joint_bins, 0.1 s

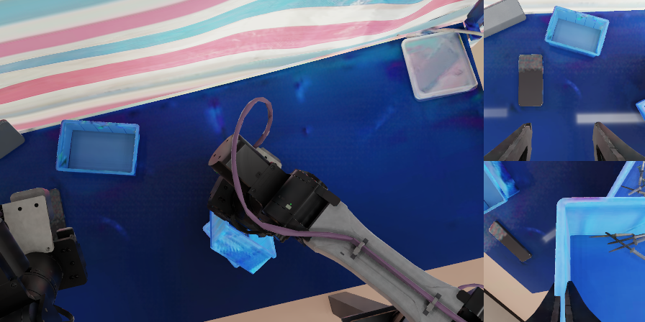R joints 37 95 82 -55 -18 83, 277 41 196, 10 46 -88, -66 -64 -41, 2. L joints 13 75 91 -79 5 12, 277 274 318, 48 1 -88, -1 -100 -2, 41. Camera 190 27 1122, 16 -4 -99, -24 -97 0

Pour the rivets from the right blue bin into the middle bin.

126 126 118 140 115 136 0 128 128 128 128 128 128 117
